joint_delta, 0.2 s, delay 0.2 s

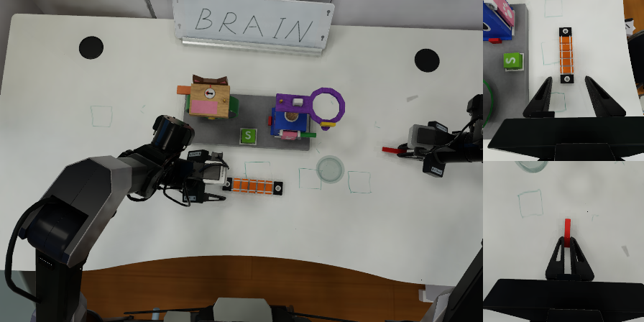R joints -15 134 -84 39 37 -98, 384 -337 40, 8 57 -82, 99 -15 -1, 15. L joints -26 127 -57 -5 -38 61, 303 61 41, -5 -70 -71, -100 6 1, 65. Camera 195 14 951, 17 1 -99, 3 -100 0

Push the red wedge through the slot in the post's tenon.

R499494502497500499485 L500500500500500500501
